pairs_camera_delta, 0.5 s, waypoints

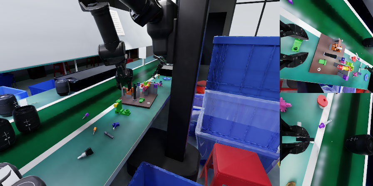R 163 -212 1667, -53 77 35, 16 -31 94, 13. L -103 -35 974, 0 54 84, 100 1 -1, 44. Camera 533, 0 -92 -38

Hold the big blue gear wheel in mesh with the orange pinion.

R: position x=-33 y=+32 z=-83 rotation rx=+4.2 ry=-20.2 rz=+22.9 grip=-13 | L: position x=+0 y=+0 z=+0 grip=+2
